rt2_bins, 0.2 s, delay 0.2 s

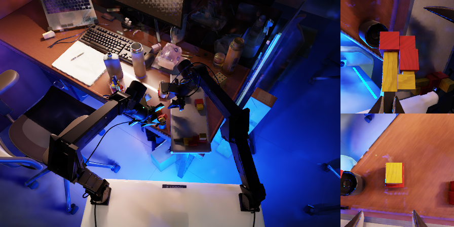R 403 42 94, -10 57 -82, 99 15 -2, 46. L 284 90 125, 11 -53 -84, 25 -80 54, 10. Camera -137 27 897, 52 1 -86, 4 -100 1

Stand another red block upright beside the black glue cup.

0 128 128 128 128 128 128 120 128 128 128 128 128 128 255
